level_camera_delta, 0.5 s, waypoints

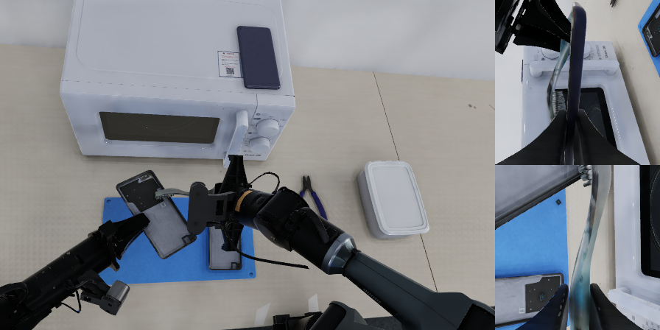R 81 686 260, -32 86 40, -1 -43 90, 14. L -45 671 199, 71 18 68, -15 98 -10, 6. Camera 867, 19 88 43, 98 -21 0

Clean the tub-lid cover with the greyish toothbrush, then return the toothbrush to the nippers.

R547502443501491494486 L500500500500500500494
